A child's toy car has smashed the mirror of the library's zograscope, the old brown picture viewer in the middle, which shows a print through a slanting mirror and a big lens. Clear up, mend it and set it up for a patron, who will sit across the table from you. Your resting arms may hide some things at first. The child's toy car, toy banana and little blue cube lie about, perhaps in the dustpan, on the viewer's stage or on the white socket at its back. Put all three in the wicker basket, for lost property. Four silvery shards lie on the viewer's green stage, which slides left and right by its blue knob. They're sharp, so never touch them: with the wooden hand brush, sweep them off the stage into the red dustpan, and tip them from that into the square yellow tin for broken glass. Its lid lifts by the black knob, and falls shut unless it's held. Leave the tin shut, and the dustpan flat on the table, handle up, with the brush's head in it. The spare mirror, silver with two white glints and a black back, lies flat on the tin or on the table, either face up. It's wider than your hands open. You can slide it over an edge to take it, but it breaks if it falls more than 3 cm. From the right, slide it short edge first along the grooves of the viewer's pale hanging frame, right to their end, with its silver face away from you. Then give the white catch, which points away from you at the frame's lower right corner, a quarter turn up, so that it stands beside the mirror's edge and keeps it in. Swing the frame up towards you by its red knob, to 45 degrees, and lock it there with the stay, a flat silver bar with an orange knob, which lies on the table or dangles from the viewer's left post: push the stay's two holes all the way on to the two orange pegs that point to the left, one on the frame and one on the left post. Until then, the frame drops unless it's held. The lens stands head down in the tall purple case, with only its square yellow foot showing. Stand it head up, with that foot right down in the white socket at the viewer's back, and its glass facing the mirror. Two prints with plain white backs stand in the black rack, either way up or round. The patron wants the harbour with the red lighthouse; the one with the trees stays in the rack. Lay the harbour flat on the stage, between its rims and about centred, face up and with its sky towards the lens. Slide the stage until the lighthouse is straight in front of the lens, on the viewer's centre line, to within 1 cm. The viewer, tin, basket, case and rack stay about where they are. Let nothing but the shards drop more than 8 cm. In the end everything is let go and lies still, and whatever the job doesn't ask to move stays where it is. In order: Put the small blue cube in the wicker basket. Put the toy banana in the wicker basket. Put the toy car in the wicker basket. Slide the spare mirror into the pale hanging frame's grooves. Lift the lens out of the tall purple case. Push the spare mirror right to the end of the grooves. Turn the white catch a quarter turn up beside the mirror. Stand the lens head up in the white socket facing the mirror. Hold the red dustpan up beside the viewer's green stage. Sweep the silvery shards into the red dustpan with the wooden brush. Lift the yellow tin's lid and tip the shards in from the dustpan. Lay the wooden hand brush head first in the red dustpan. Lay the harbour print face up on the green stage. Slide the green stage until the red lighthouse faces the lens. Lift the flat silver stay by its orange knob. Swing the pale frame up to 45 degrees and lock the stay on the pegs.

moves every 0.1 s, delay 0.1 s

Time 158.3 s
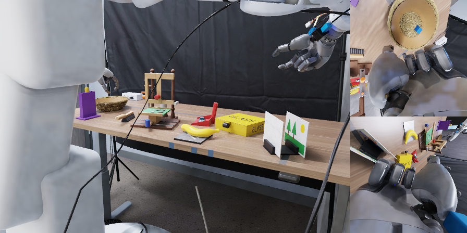C514 R585508477418541539444432453050e540471376 L408553619513598515547481586042e333492510

L508499472
L510497469500502500500
L515496463499503499500
L509499473
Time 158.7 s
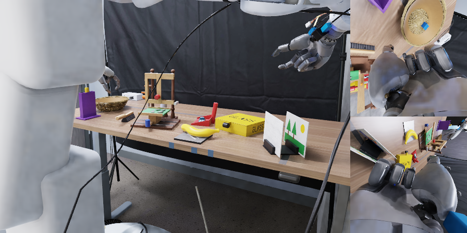C514 R585508477418541539444432453050e540471376 L412551608513598515549481585042e328491504

L510499474
L513497470500501499500
L518497463
L511500474
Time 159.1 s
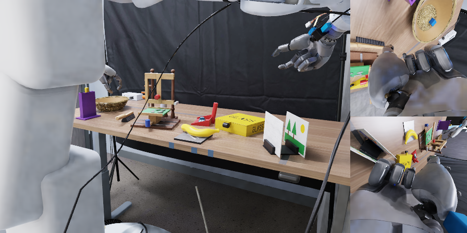C514 R585508477418541539444432453050e540471376 L417550598515598514550480584042e326492498

L513499475499501500506
L515498472500501500506
L520498466500502499500
L513500474
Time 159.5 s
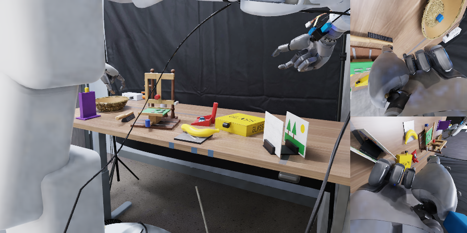C514 R585508477418541539444432453050e540471376 L423549587515598514552480583047e325494493

L514501475
L518501472499501500500
L523501465
L516501475
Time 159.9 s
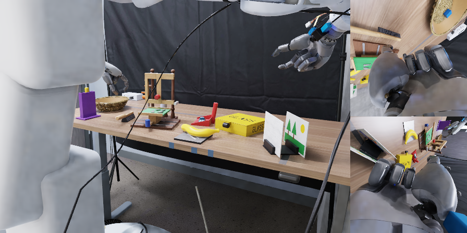C514 R585508477418541539444432453050e540471376 L429548578515598514552480583047e324496489

L517502475499502500500
L520502473
L525502467499502499500
L519501475
